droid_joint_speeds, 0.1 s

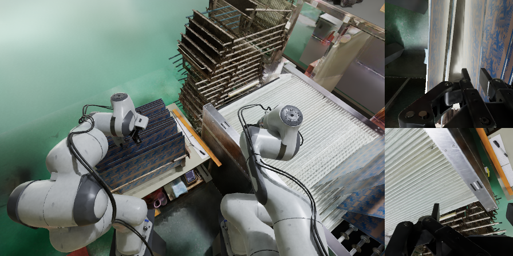R joints -5 -62 -8 -162 -4 126 -9, 342 -332 566, 45 0 -90, 1 100 1, 88. L joints -7 -25 5 -153 2 125 51, 373 265 407, -4 1 -100, 83 56 -3, 21. Camera -195 -34 1362, 57 0 -82, 0 -100 0

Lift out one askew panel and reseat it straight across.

[0.00, 0.00, 0.00, 0.00, 0.00, 0.00, 0.00, 0.00, -0.01, 0.04, 0.00, -0.02, 0.00, 0.06, 0.00, 0.77]
